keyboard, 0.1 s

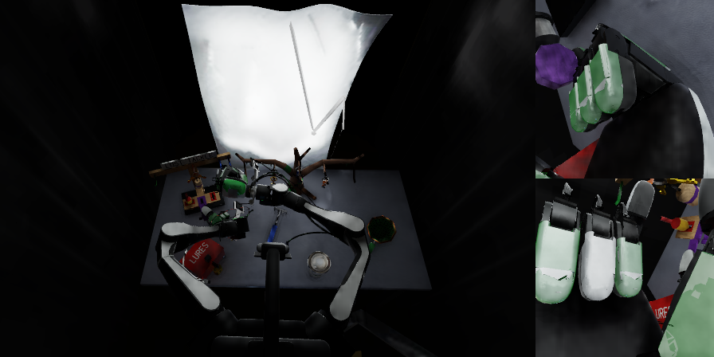R -163 982 689, -45 63 64, 90 31 32, 41, tips 39 105 68, 42 38 75, 23 75 5, 37 73 -8, 46 76 -27. L -271 1198 619, -91 -11 40, -10 99 6, 75, tips 16 -122 84, 19 -22 87, 17 -74 18, 35 -74 8, 51 -73 -3. Camera 1291, 0 83 56, 100 0 0

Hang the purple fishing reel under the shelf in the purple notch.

R> x3 L> w3 x45
